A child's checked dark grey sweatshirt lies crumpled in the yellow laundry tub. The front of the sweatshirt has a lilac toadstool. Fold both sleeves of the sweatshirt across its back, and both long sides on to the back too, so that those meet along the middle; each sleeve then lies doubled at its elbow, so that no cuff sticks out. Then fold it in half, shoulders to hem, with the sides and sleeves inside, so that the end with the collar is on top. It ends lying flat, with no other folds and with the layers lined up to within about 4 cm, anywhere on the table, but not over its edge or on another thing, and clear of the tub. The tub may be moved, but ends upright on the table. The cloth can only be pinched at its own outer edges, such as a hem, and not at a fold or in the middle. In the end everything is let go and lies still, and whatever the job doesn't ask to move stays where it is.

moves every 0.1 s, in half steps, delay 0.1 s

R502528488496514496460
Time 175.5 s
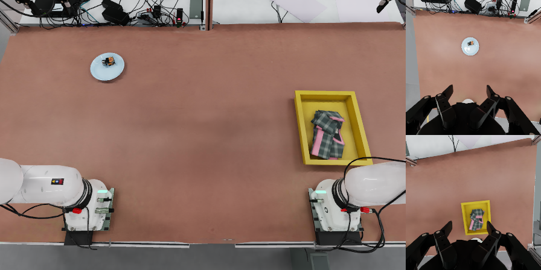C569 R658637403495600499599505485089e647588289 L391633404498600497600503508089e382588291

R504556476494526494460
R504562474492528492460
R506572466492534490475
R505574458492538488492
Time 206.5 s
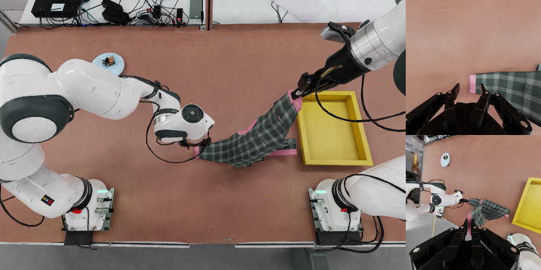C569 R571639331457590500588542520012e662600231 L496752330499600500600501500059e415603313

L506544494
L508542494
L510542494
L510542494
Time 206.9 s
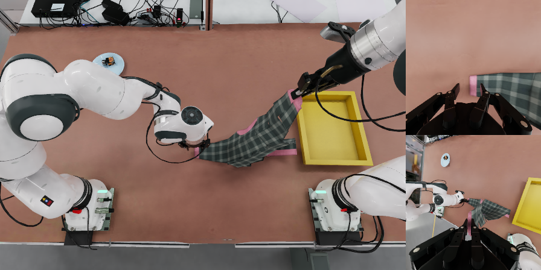C569 R571639331457590500588543520012e662600231 L496755330499600500600501499059e417605315

L510542496
L512536496498500498460
L512532498498500498460
L514526498498500498460
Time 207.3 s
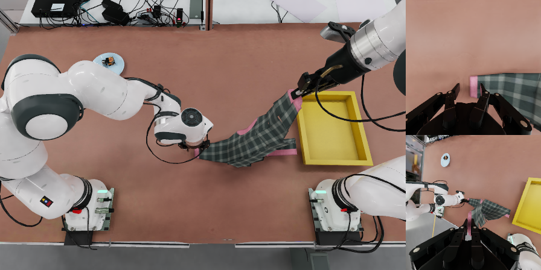C569 R571639331457590500588543520012e662600231 L495757330499600500600501500050e418606315

L512524498500500498460
L510524498500500498476
L510524498500500498482
L510522496498500498489
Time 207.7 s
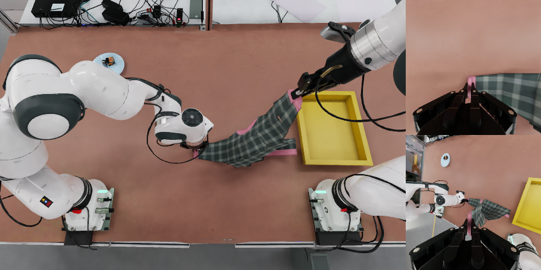C569 R571639331457590500588543520012e662600231 L496758330499600501600501499012e419606316

L508518498498500498489
L506512498498500498489
L504512498
L502512496
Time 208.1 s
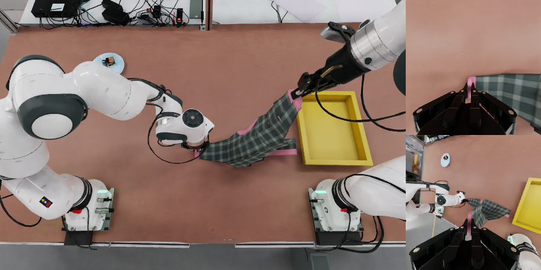C569 R571639331457590500588543520012e662600231 L497759330499600501600501499012e420607316

L500512496
L500512496
L498512496
L498512496
L498512496
L498512496
L498512496
L498512496
L498512496
L498512496
R502496488 L490486484498500496490
R504492476498502502490 L480460474498500494490
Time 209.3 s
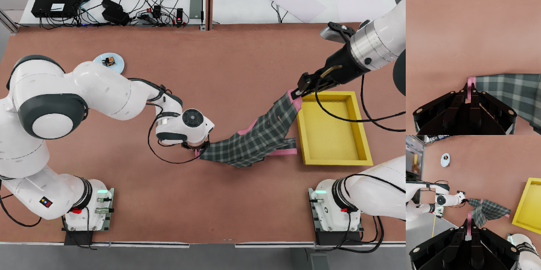C569 R571639331457590500588543520012e662601231 L497759330500600501600500499012e419607316

R506488464 L469434462498500492490
R508490466 L464432466498500494490
R509490458498504500490 L450412469502500492490
R511490454496506500490 L442400471504502492490
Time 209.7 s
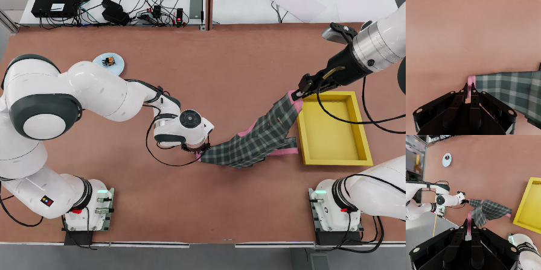C569 R571638329455589501588544521012e663602230 L498755326504600498600496500012e417605314

R511490448496508500490 L436390467504502492490
R509492456496506500490 L438410477506504494490
R511492454496508500490 L432410479508504494490
R511492454494508500490 L430412479508502494490
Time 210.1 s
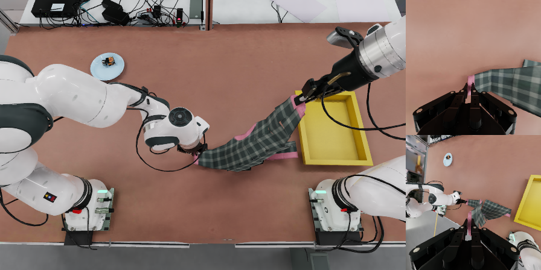C569 R571636325454589501587545520012e664604226 L496743320509600497600491501012e408596305

R511490450494508500490 L430408475508502494490
R509492458494506500490 L432426487512502498490
R509492456496506500490 L426424489514502498490
R509492454494508500490 L426420487512502498490
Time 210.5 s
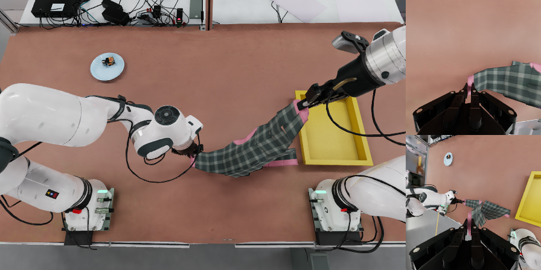C569 R572635320453588500587546519012e666607224 L493732315515599495599485501012e401590288

R511490450494508500490 L426412479510502496490
R511492458496508500490 L436426485512502498490
R511492456496508500490 L436422483512502496490
R511492454496508500490 L436418479510502494490
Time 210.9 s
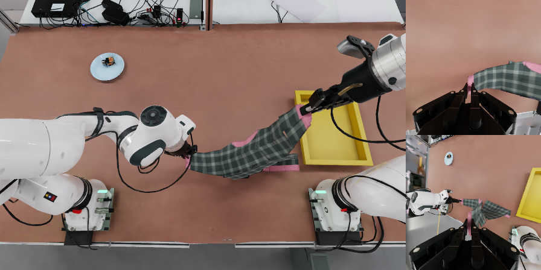C569 R572633315453588500587547517012e667610221 L488722312517598497599483501012e393588270

R511492450494508500490 L432412475506502492490
R509494458494508500490 L440428483506502494490
R511494456494508500490 L440426479506502492490
R511494456494508500490 L440424475506500492490
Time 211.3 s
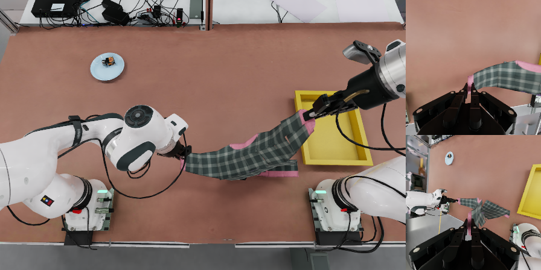C569 R573632311452588500587548515012e669613218 L484711308520598498598480500012e381590256

R511492452494508500490 L438418469504502490490
R509494458496508500490 L444434477504502490490
R511494456496508500490 L442430475504500490490
R511494454496508500490 L440428471502500488490
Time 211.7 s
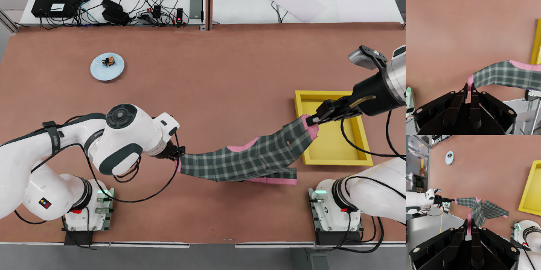C569 R573630306451587500586549514012e670616216 L480700304523597499597477500012e370594246

R511492450494508500490 L440422465502500488490
R511494458496508500490 L448438473502500488490
R511494458496508500490 L448436469502500488490
R511494456496508500490 L448434467502498488490e417590421
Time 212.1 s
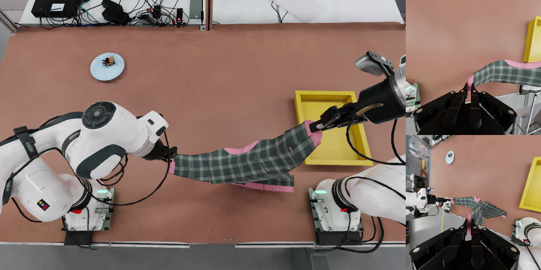C569 R574629302450587500586550512012e671619214 L476689300527596499596473498012e359601238

R511494452494508500490 L445426463500496486490e417598423
R511496460494508498490 L454442469500496488490
R511496458494508498490 L454436467500496488490
R511494456494508500490 L455434463500498488490
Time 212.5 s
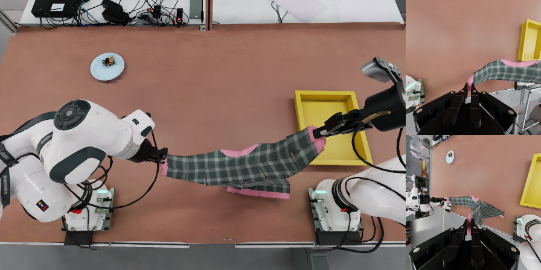C569 R575627297449586500586550511012e672622212 L471679296531595500595469498012e350609231

R511492452494508500490 L453424459500498486490
R511492460496508500490 L460440467500498488490
R511492458496508500490 L458436467502498488490
R511492456496508500490 L456434467502498490490
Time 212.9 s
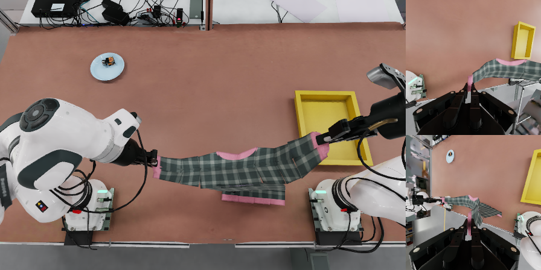C569 R575626293448586500585551509012e673625211 L468669292536593499593464498012e343617227

R511492452494508500490 L452424465502498490490e461580461
R511494460496508498490 L458440473502498492490e472568464
R511492458496508498490 L456438473504496492490
R511490456496508500490 L456436473504496492490
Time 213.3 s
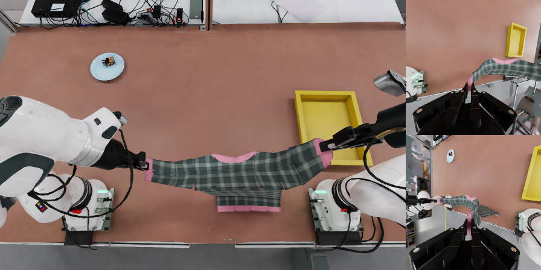C569 R576625288448585500585552508012e674628209 L464658287541591498591459498012e338623225

R511488452494508500490 L452428469504496492490
R511488460494508500490 L458444475504496494490
R513488458494508500490 L458442471504498494490
R511488456496508498490 L458440469504498492490
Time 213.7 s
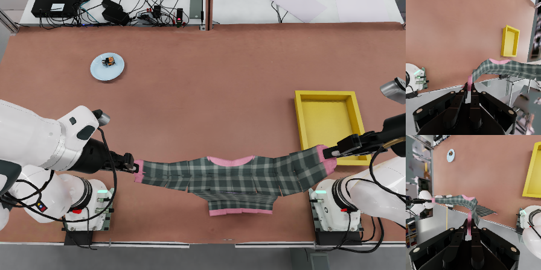C569 R576624284447585500584553507012e675631208 L460648283544590498590456499012e335628223

R513486452494508498490 L455430463502498492490
R511488460496508498490 L460446469502498494490
R511488458496508500490 L460444467502498494490
R511488456496508500490 L459442463504498492490
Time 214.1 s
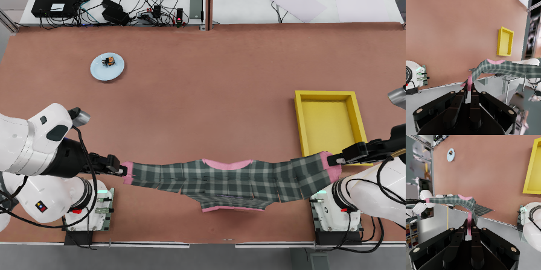C569 R577623279446584500584554505012e676633207 L456637279548588498588452499012e334631223

R511488450494508500490 L457432457504498492490
R511490458496508498490 L464450464504498494490
R509490446496508498490 L467454452504500494490
R505490434496508496490 L471458440
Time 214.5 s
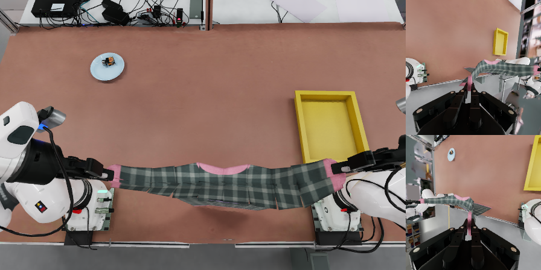C569 R577621274445584500584555504012e677636206 L453627275552585499585448500012e332633223

R503490432494508496490e516522498 L475462436502500496490
R499490420496508494490e518520500 L483470420502500500490
R497492410496508492490 L493482408502500504490
R495492404496506490490 L503492400502500506490
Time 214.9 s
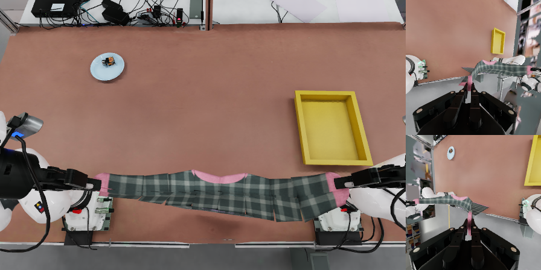C569 R576620265446584500584554503012e678639205 L450619267553585499585447499012e331634223

R499494428498506492490 L507502420
R501494440498506492490 L509508428
R501496448496506494490e510502504 L509512436498500504490e504510490
R501496450496506494490e512498506 L509512438e504508492
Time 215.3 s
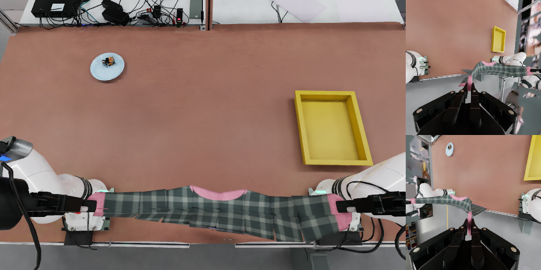C569 R574619255448585501585552503012e679640205 L451617257552586501586448499012e331634223

R501498452496506494490 L507514440498502506490
R503496458496506494490 L507514446498502506490
R504496464496506494490 L507514452498502506490
R506496470496506494490 L507514458496502504490
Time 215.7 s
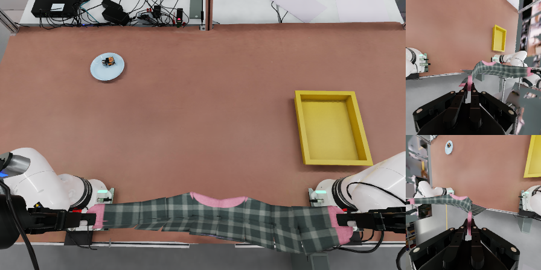C569 R573619249449586501586551503012e681640206 L451617251551586501586449500012e331635223

R506498472496506494490e512490512 L507514460496502504490
R506498474496506496490e516490514 L507514462496502506490
R504496472494506496490 L507514462496502506490
R504494480494506496490 L508514466498504506490
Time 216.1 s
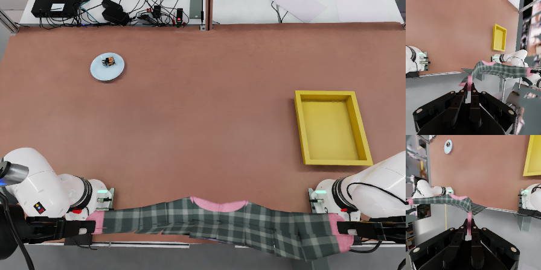C569 R573619245450587501587550503012e681641206 L452617248550586502586450500012e331635223

R504494488496506496490 L510514472496504504490
R502494494496506496490 L508516476496504504490
R502494498496506496490 L508516480496502504490
R502494498496506496490 L508516480496502504490
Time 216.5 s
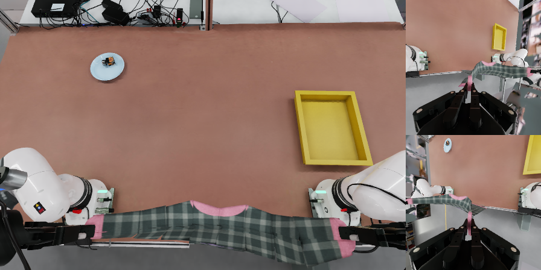C569 R573619244450587501587549503012e683641207 L452616247550586502586450499012e331635223

R502494498496506498490 L508516480496502504490
R502494498496504498490 L508514486
R502496500 L506510494
L504506500
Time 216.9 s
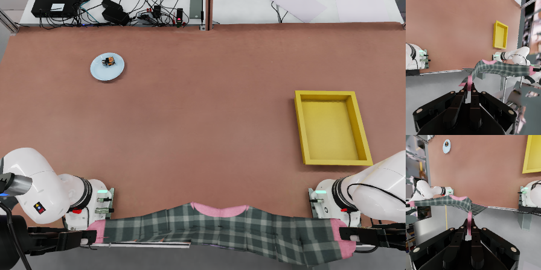C569 R573619243450587501587550500012e683640207 L452618244549587500587451499012e331635222

L502502504
hold
R504500500
R504500500
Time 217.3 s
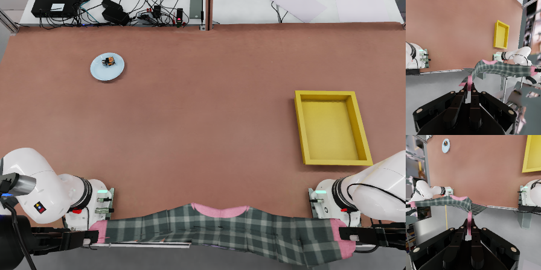C569 R573618243451587500587549499012e682639207 L453618244549587499587451500012e332635222

R504500500
R504500502
R504500504
R504500504
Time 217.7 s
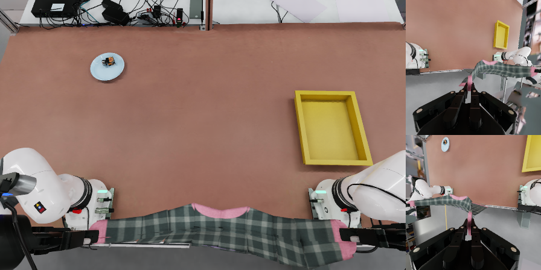C569 R573618243451587499587549500012e683639207 L453618244549587500587451500012e332635222

R504500504
R504500504
R504500504
R502500504
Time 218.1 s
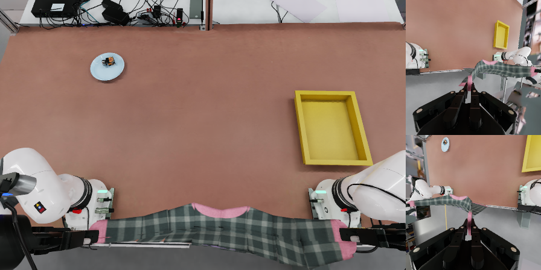C569 R573618243451587499587549500012e683639207 L453618244549587500587451500012e332635222

hold
hold
R502504512 L498504510
R500508520 L498508520
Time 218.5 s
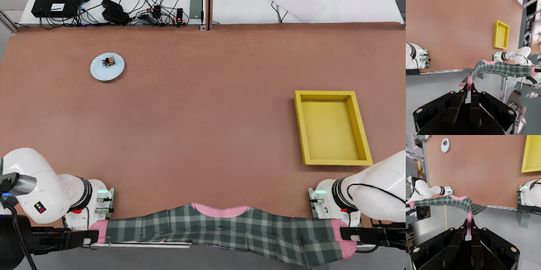C569 R573618243451587500587549499012e683639207 L453618244549587500587451500012e332635222

R500512530 L498512530
R498516536 L499514540
R497522542e510494510 L499520548
R493524548e512492510 L499522554
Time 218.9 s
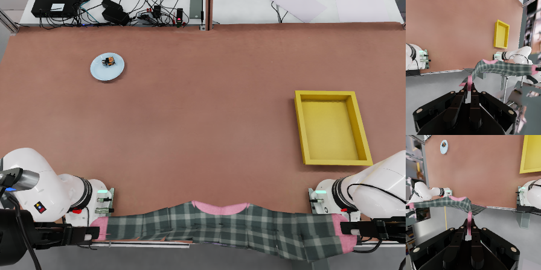C569 R574619246452588500588548498012e683639208 L453619246548588498588452499012e332634222

R491532556502496500490 L501532564
R489540562 L501538574504498500490
R489544568 L501546580506496500490
R489548570502494500490 L499548582506496502490
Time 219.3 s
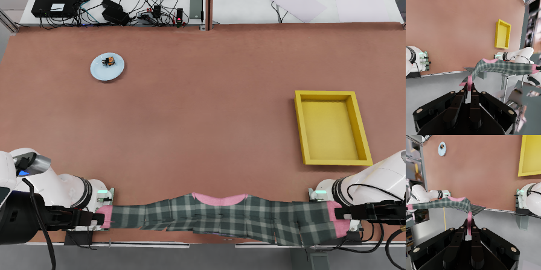C569 R575623253453588501588547497012e684638208 L453623253548588497588452499012e332634222

R489548572 L499550582506496500490
R489548572e514490514 L499550582506496500490
R489548572e512488514 L497550582506496500490
R491548570 L497550580506496500490e488502510
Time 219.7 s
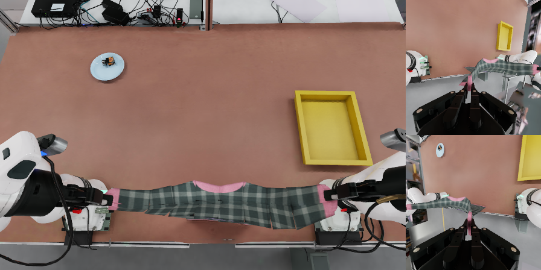C569 R574629263454589501589546497012e684638209 L454629263547588497588453499012e332634222

R491548568500494500490 L497548580506498502490e490500510
R491548568 L497548578506498502490
R491548570 L497548578506498502490
R489548570 L499550578506498502490
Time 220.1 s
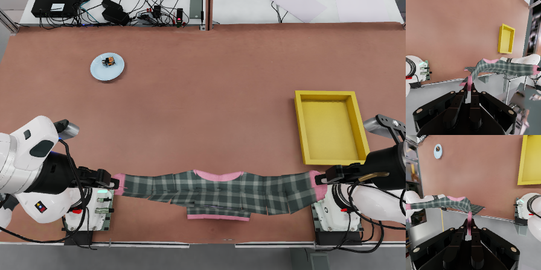C569 R574636272455589501589545497012e685636210 L454636272546588497589453499012e332634222

R491546572 L499550580
R491546574502496500490 L501550580
R493546574 L501548580504498504490
R491546576 L501548578504500506490
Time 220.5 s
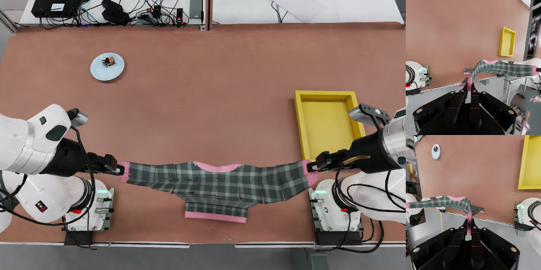C569 R574642281456590500590544498012e684633211 L454642282547588498588453500012e333633222

R493546578 L503548578502500506490
R493546580 L503548578502500506490
R495546580504498500490 L505550578502500508490
R495546580 L503550578502500508490
